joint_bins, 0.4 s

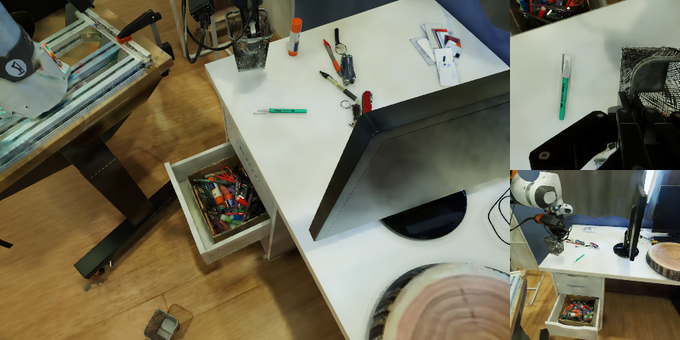R joints 28 11 22 -144 -1 158 2, 383 -299 160, 10 0 -99, 64 76 7, 6. Camera -42 -685 662, 34 31 -89, 66 -75 0

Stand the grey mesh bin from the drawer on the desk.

143 154 115 139 112 144 142 0
